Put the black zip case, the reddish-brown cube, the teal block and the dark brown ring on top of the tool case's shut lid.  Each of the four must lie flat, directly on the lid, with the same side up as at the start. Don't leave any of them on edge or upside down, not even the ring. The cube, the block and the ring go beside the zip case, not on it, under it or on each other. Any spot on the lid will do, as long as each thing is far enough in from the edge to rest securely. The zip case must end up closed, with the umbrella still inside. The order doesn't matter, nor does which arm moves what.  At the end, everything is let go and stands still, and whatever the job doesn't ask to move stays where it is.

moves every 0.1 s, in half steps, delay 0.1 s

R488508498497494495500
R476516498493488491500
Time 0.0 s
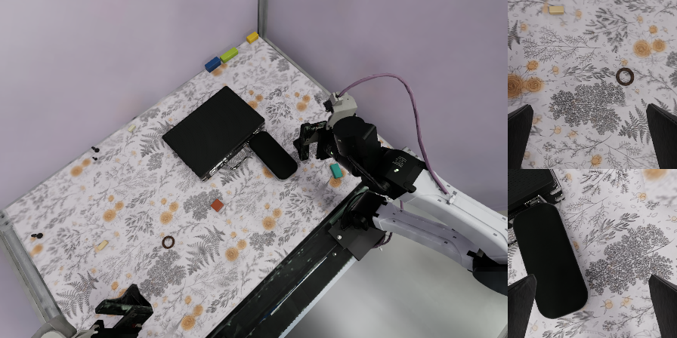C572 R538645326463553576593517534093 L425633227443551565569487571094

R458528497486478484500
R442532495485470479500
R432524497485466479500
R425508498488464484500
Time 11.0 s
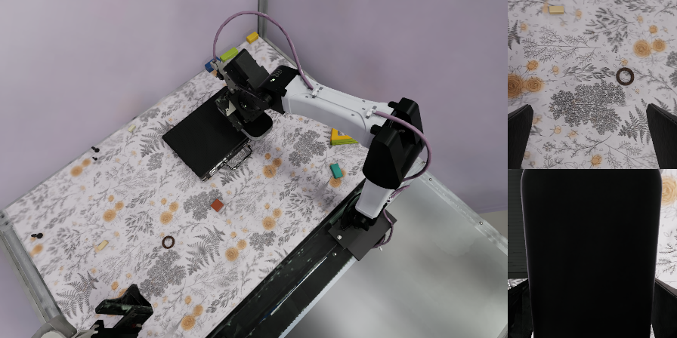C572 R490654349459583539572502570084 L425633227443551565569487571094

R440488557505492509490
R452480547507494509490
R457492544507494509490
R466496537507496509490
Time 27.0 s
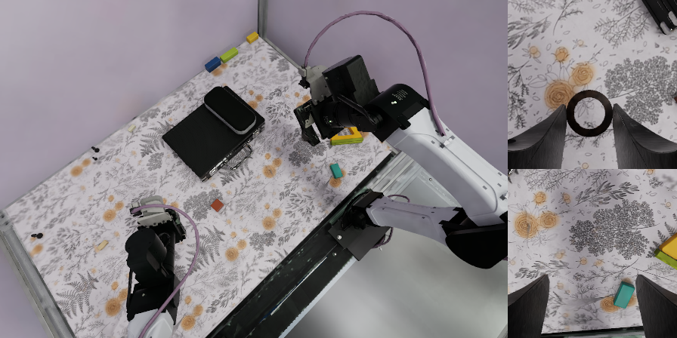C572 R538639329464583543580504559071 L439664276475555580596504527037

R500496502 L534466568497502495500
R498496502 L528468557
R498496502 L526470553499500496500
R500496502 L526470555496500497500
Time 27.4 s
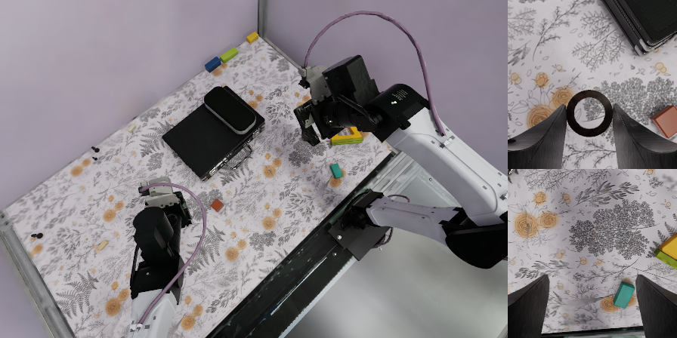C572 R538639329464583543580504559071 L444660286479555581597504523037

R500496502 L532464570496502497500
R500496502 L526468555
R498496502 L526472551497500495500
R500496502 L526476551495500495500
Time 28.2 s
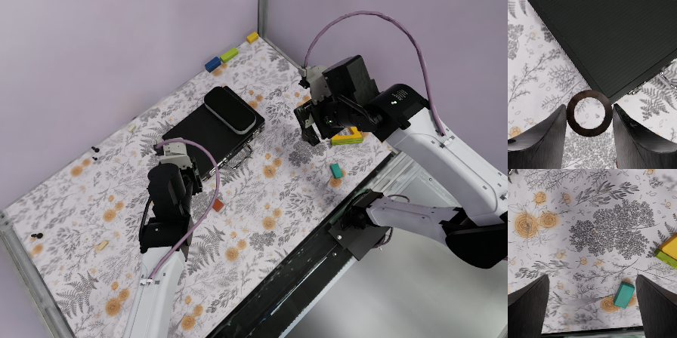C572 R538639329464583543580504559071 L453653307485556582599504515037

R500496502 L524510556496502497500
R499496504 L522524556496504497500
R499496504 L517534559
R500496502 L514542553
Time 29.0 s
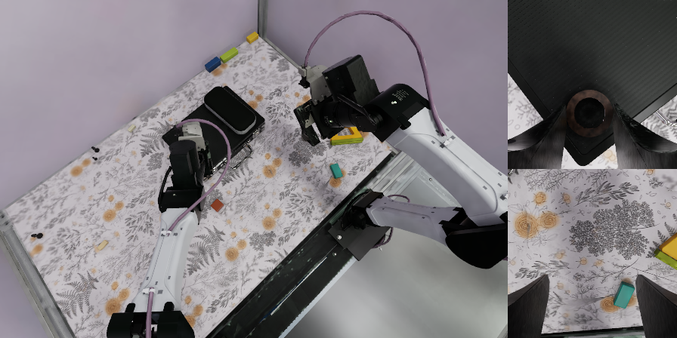C572 R538639329464583543580504559071 L457666320488561578599505512037

R500496502 L505494531510498498500
R500496502 L504496527510498498500
R500496502 L504494525510498498500
R500496502 L504492525510498498500
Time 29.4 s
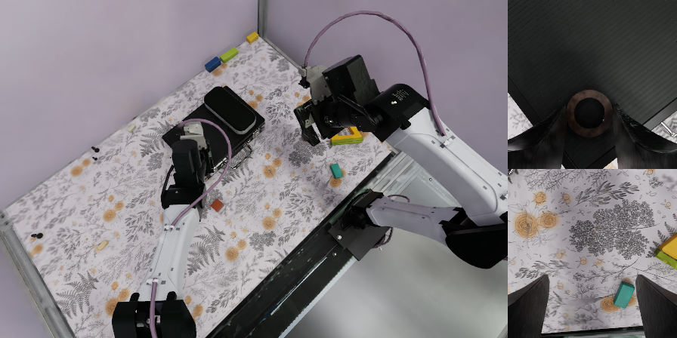C572 R538639329464583543580504559071 L457668323488560579599505512037

R498496502 L505496523509498497500
R498496502 L503502521507498497500
R498496502 L503504519
R499496504 L504504515
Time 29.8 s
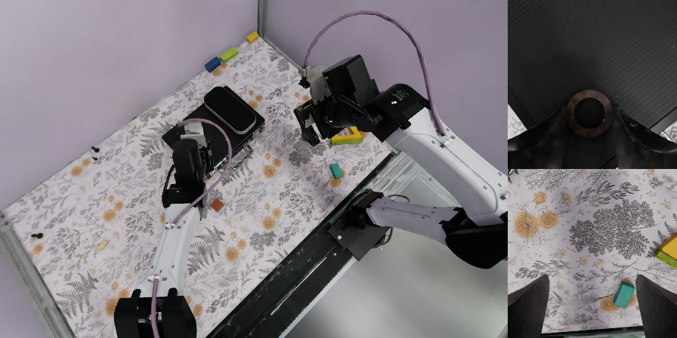C572 R538639329464583543580504559071 L457668325488558581599504512037

R499496504 L504504511
L505504509
L505502507
L503504505
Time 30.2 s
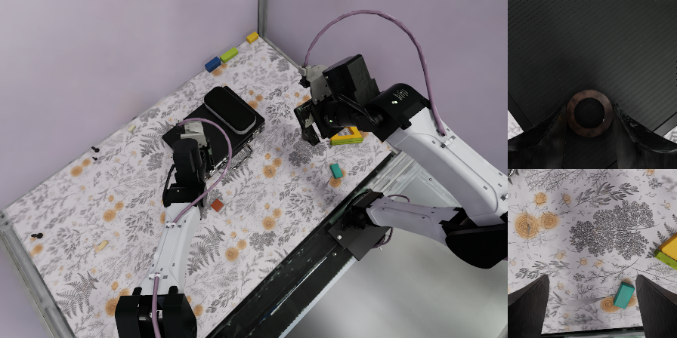C572 R538638329464583543580504559071 L457668326488557581599504512037

L503504505
L505504505
L505504505
L503504505
L503504505
L503504505
L503504505
L503504505
L503504505
L504502503
L504504501
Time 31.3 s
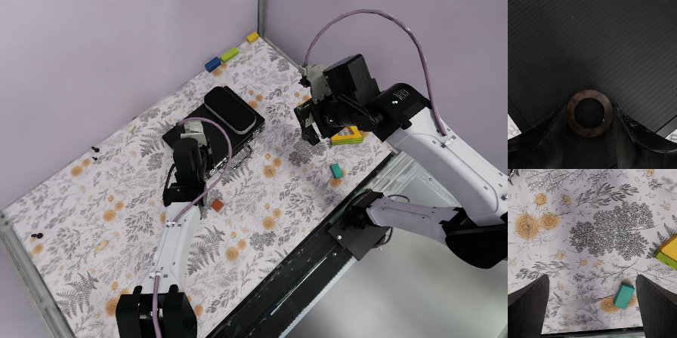C572 R538638329464583543580504559071 L457668326488557582599504512037

L504504499
L504504499
L504504499
L504502499
L502502498
L502502498
L502502498
L502502498
L502502498
L502498498
L502492498
R515518492498504498500 L502492498498500500520
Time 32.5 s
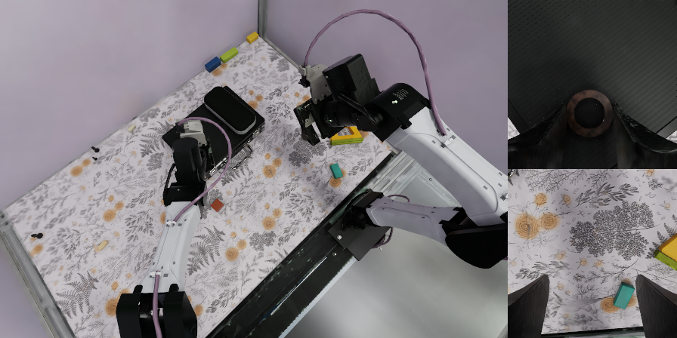C572 R538638329464583543580504559071 L457669327488557582599503513037

R531534483496510497500 L502494498498500500520
R549554473494516497495 L503478496498500500517
R564572464493522495495 L503462496
R564568467492524497500 L500452498
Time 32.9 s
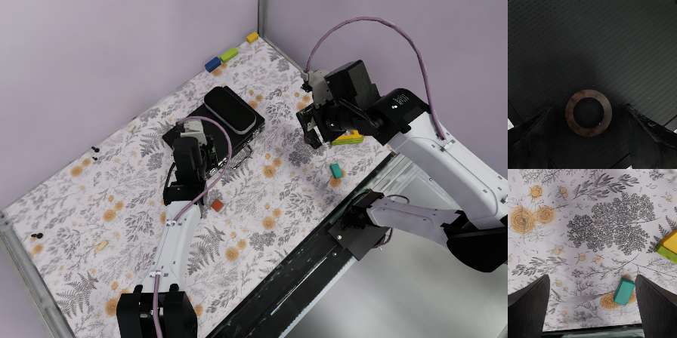C572 R543643326467585542582504557067 L457668326488558581599503513057

R559564473494524497500 L497426493
R556562476494524497500 L494404487
R557566474494524497500 L491384480
R553564474494524497494 L484370461502494500500
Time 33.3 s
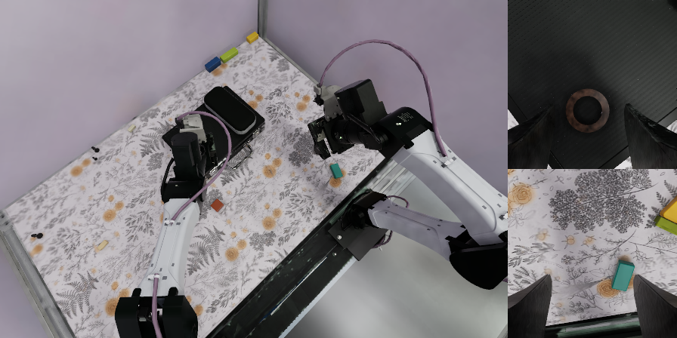C572 R550650322472586542587505549066 L458666326488560579599503513057

R550562475494522497494 L476356446504488499500
R548558477494522497496 L468354430503484496500
R535546485496516497500 L472380445505486497500
R533544485496514497500 L466410434502484498500
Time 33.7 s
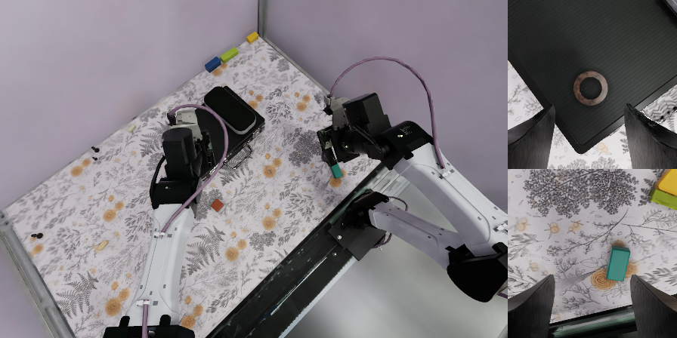C572 R557658318477588541591505541061 L458653321488562577599502514057

R531544485496514497500 L455436422498480498500
R538552480497516495500 L444450402494478497500
R531542483496514497500 L448454417496480499500
R527540484496512497500 L449456415498480500506
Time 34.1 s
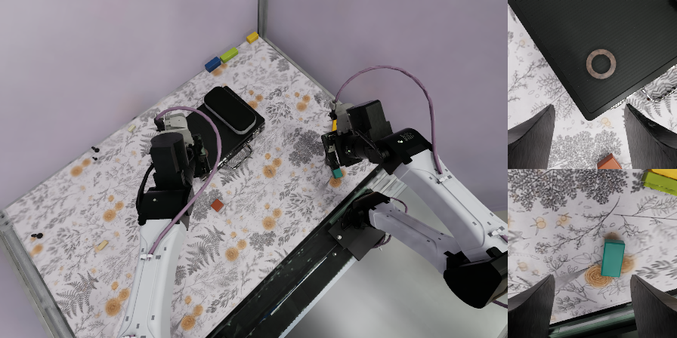C572 R560662316479589541593505536061 L454647312484565575598500520057

R526538486496512497500 L451464413498480500506
R529546482495512495500 L450480395494478497505
R525542482494510497500 L454476416496482499500
R523538485496508497500 L452470416498480500500
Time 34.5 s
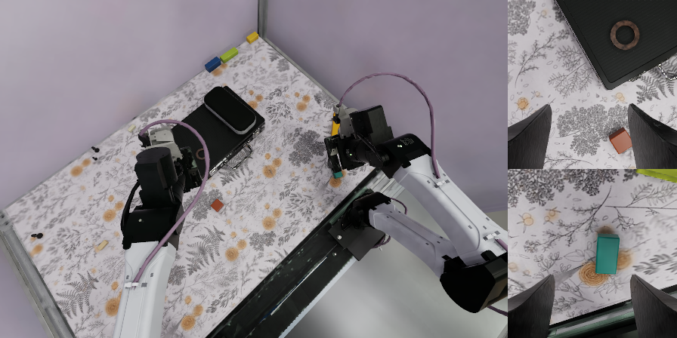C572 R563666315482590540595505532061 L449645299479568570596500528063

R522536487498506498500 L453472414498480500500
R521540485 L452482395494478499500
R516536486 L457482412496482499500
R512532488 L457478414496482499507
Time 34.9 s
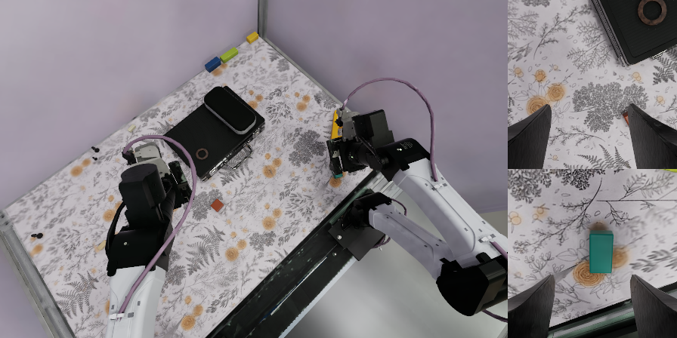C572 R565669314484590541596504528061 L445644290476570568594499534063

R509530491 L457480410496482499507
R509534491 L454490396492478499505
R508530489 L459490411494482499500
R506526489 L461486411494482499500
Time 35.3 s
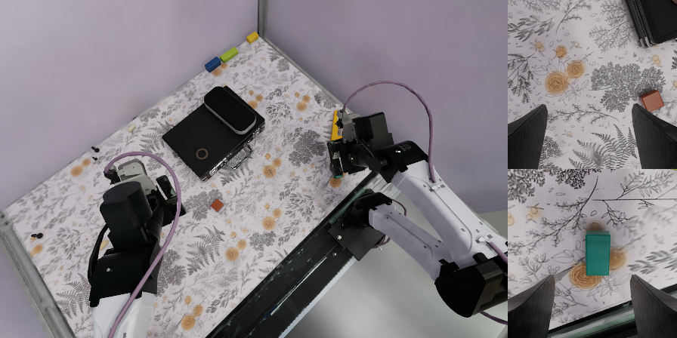C572 R566671314484590541596504528061 L440643280472572564591499541070

R505522491 L462490409494482499500
R505520491 L458498392490480496500
R506520489 L466496410492484497500
R506522489 L468494410492484497500
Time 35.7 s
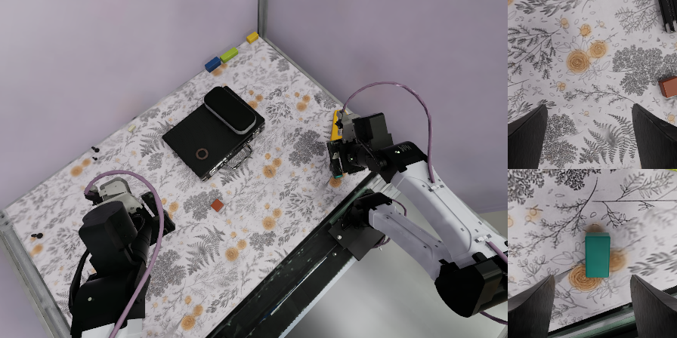C572 R566671314484590542596504528061 L434642269468574559588499548070

R506522489 L470496408492484497500
R506522487 L466504393488482496500
R506522487 L475502411490486496500
R506522487 L477498413492488497500
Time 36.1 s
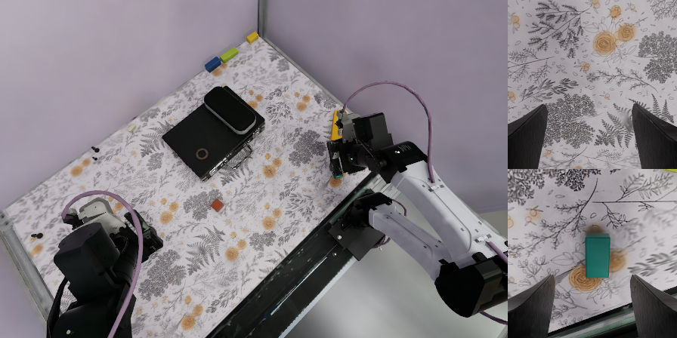C572 R566671314484589542596504528061 L429641258464576554583500556070

R506522487 L478502409490488496500
R506522487 L475508403489488494500
R506522487 L472506394489486494500
R506522487 L474504395488488496500
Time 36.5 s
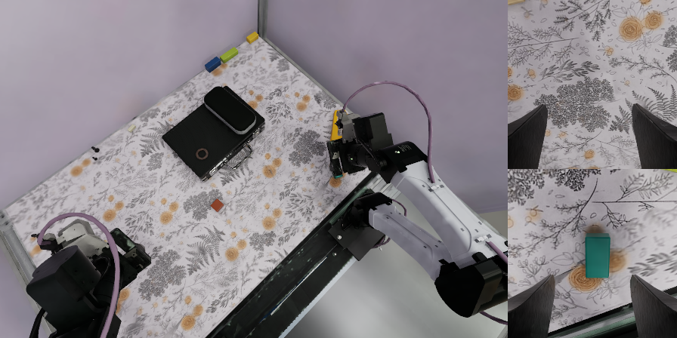C572 R566671314484589542596504528061 L424640248461578549578500563070

R506518489 L485506413488494496500
R505508495 L485508413488494496500
L489510415488496496500
L491512426490498496500
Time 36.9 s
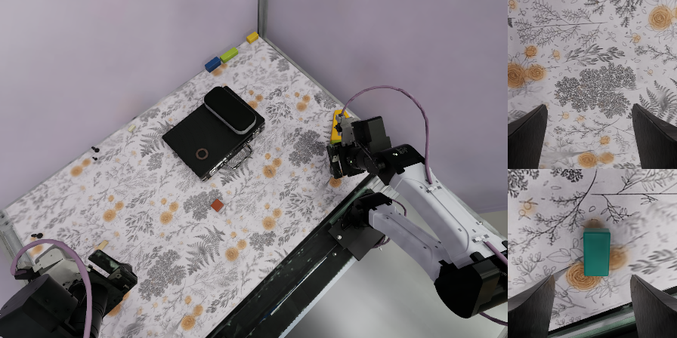C572 R567673313485590540596503529061 L419640236459580543572500569070

L495508430490498496500
L499508441490500496500
L499508443490500496500
L498508445492500497500
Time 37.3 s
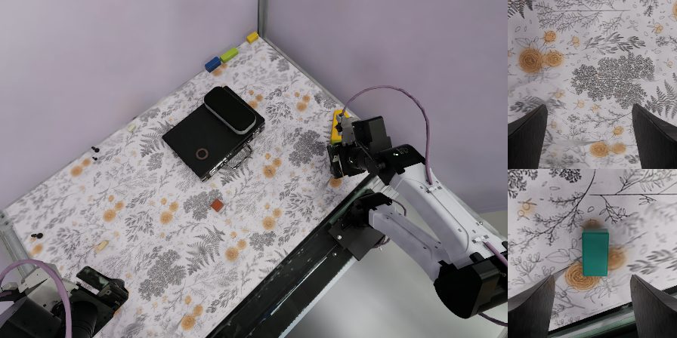C572 R567673313485590541596503529061 L416640229458582539570501572070

L501506452494500497500
L503504456
L506506460
L507508469494504499500
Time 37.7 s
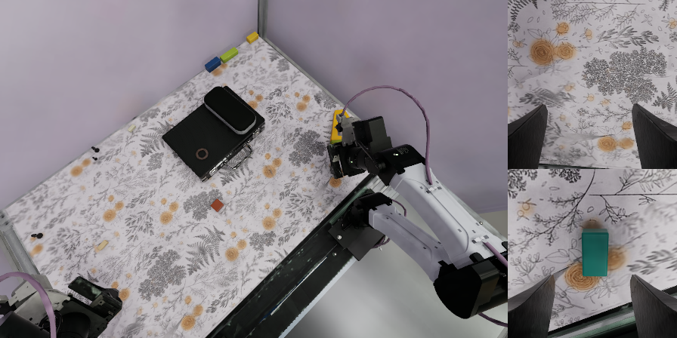C572 R567673313485590541596503529061 L414640224458583537568502574070

L509508469494502499500
L507508469
L505508466
L505506468
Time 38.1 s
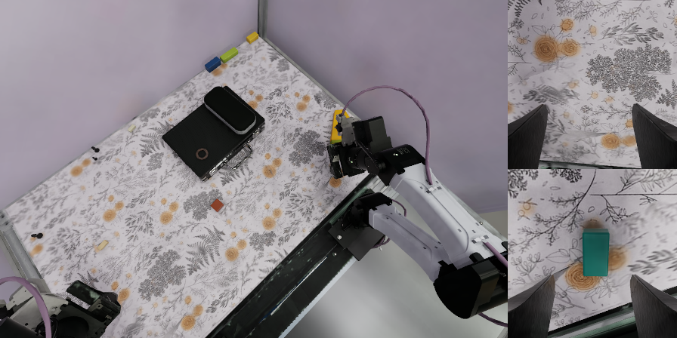C572 R567673313485590540596503529061 L414640222458583536567502574070

L510506475
L513506480
L513508480
L513506482
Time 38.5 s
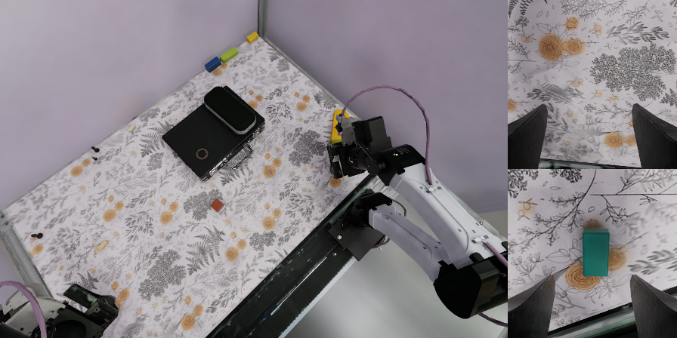C572 R567673313485590540596504529061 L413640221458584535567503574070

L511508481
L511506481
L511506481
L511506481
L511506481
L511506481
L511506483
L508504489
L503504496
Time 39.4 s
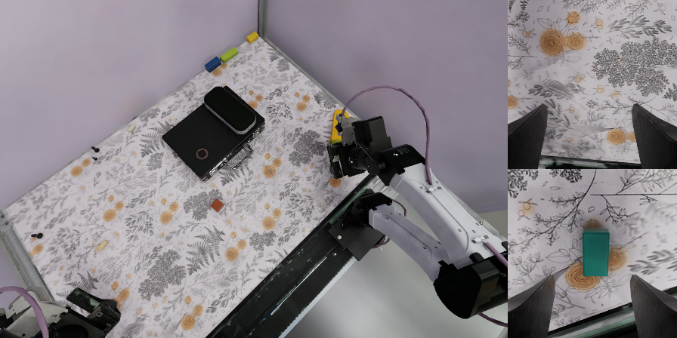C572 R567673313485590540596504529061 L415640219458584535568503573070

hold
hold
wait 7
R502514502
R503526505
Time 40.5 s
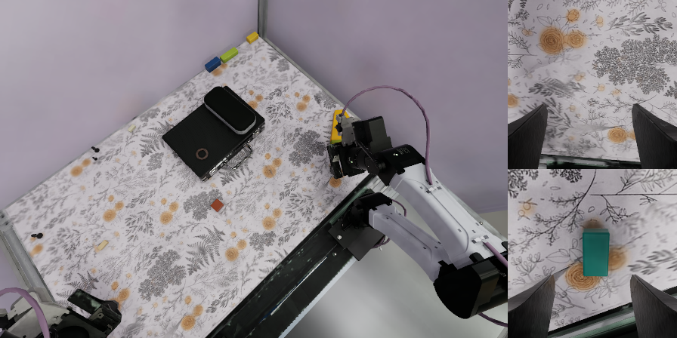C572 R567673313485590540596504529061 L415641219459584535568503573070

R503536505
R501536506
R499524508502500500500
R496518510
